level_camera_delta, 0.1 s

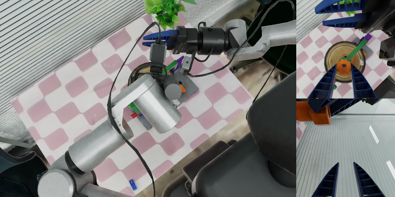R -3 800 394, -99 -9 -6, 9 -100 0, 33. L 18 824 282, 3 86 51, 100 1 -8, 30. Camera 1120, 0 97 25, 100 0 0

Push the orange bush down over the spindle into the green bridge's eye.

R500500500500500500501 L500504500500500500470
